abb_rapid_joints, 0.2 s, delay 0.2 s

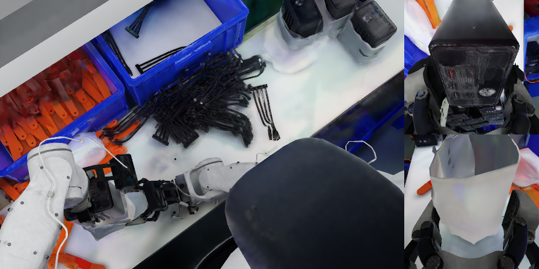R joints -58 -83 28 -53 -75 -22 -28, 387 177 64, 32 95 0, 95 -32 0, 85. L joints -28 -42 22 -102 6 -57 -68, 403 218 266, -1 0 -100, -95 32 1, 76. Camera 132 112 1298, 23 -17 -96, -59 -81 0
T_ROB_R: MoveAbsJ [-58.0,-83.4,27.6,-53.3,-75.1,-21.7,-27.8], vmax, fine, tool0;
T_ROB_R: g_MoveTo 84.6;
T_ROB_L: MoveAbsJ [-28.0,-42.1,22.1,-102.3,6.5,-57.3,-68.4], vmax, fine, tool0;
T_ROB_L: g_MoveTo 76.2;

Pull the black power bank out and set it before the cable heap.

T_ROB_R: g_MoveTo 116.4;
T_ROB_L: MoveAbsJ [-29.1,-42.3,23.6,-102.3,7.1,-57.3,-67.0], vmax, fine, tool0;
T_ROB_L: g_MoveTo 36.0;
